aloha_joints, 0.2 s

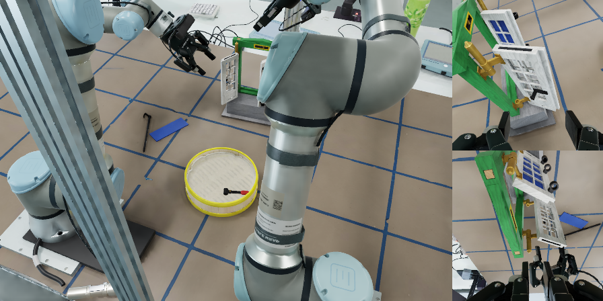R joints 100 -67 68 -100 -56 104, 640 20 360, 2 57 -82, -100 4 1, 20. L joints -76 -105 -106 -64 42 119, 596 174 207, 12 -74 -66, -95 10 -28, 67. Camera -367 -279 928, 63 26 -73, 37 -93 0
[-1.334, -1.826, -1.853, -1.110, 0.735, 2.071, 0.75, 1.739, -1.175, 1.184, -1.745, -0.983, 1.823, 0.23]

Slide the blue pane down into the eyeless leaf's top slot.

[-1.370, -1.876, -1.749, -1.320, 0.959, 2.652, 0.74, 1.814, -1.298, 1.520, -2.105, -1.025, 2.083, 0.00]
